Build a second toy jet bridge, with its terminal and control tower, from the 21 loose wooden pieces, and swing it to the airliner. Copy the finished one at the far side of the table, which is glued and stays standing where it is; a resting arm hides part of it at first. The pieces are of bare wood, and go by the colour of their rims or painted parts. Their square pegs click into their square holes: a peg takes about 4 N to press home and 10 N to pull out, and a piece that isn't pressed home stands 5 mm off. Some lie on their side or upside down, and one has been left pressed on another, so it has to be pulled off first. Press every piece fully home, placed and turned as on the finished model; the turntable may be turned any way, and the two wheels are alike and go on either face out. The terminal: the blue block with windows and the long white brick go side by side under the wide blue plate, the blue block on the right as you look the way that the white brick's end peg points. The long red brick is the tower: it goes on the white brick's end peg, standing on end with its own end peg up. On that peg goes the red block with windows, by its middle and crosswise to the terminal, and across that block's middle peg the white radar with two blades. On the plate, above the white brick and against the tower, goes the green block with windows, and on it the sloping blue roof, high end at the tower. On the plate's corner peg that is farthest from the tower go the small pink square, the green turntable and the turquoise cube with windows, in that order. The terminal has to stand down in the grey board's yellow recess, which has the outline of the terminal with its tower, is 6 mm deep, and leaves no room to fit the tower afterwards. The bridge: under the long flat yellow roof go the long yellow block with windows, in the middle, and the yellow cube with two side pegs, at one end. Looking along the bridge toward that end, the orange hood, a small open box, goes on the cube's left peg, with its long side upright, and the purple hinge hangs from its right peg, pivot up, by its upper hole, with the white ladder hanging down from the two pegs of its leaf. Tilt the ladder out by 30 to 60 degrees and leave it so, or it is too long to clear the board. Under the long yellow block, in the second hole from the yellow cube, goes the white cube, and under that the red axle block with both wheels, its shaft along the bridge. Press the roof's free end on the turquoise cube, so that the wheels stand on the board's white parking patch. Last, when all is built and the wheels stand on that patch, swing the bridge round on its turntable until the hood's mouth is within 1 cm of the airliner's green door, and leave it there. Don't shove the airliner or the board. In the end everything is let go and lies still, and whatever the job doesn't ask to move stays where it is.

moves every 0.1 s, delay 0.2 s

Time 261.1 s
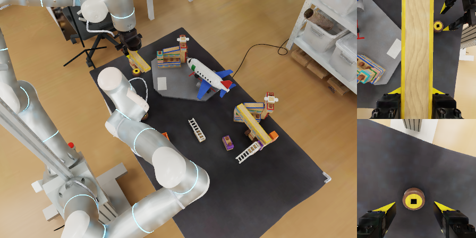C560 R455806435518596520428499569065e505704317 L443766493500600500421500439031e322669477

R505519502
R504511501
R502504501500501500460
R501501500500501500460
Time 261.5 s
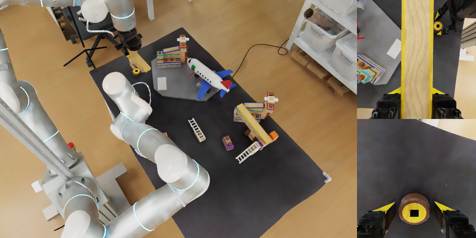C560 R456815436518597519428500569065e505707320 L443766493500600500421500439031e322669477

R501501500500500500460
R501500500500500500460
R501500500500500500460
hold
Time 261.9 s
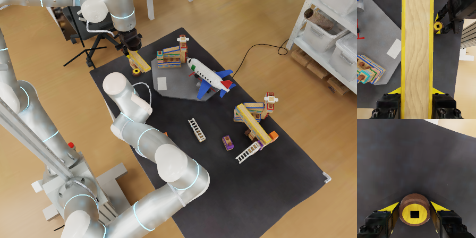C560 R457815436518597519428500570052e505707320 L443766493500600500421500439031e322669477

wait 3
R501482500 L500501498497492500490
R500464500 L500503495494483499490
R496455506506513501490 L500506493491475500490
R491458510512526503490 L498508492489470501490
R489471508514532504490 L499509492488469502490
